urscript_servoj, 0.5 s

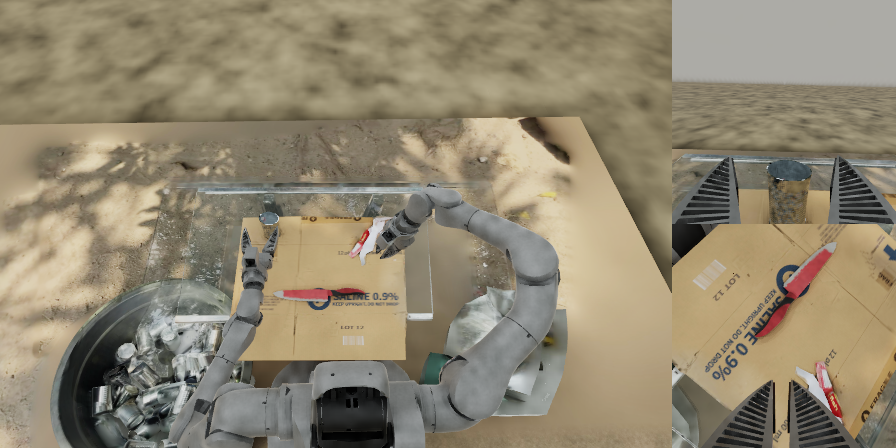R joints 66 -47 -131 -95 27 5 57, 531 -139 206, 3 27 -96, 78 59 20, 15. L joints 63 36 10 -111 -36 6 21, 646 288 179, 99 0 -16, 1 -100 3, 104. Camera -100 27 1377, 54 -1 -84, -2 -100 0
servoj([1.1544, -0.8201, -2.2860, -1.6529, 0.4658, 0.0921, 1.0010]) # right
rq_move(224) # right
servoj([1.1058, 0.6214, 0.1832, -1.9359, -0.6210, 0.1087, 0.3604]) # left
rq_move(34) # left

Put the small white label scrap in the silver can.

rq_move(223) # right
servoj([1.1390, 0.6130, 0.1493, -1.9806, -0.6148, 0.1489, 0.3548]) # left
rq_move(30) # left
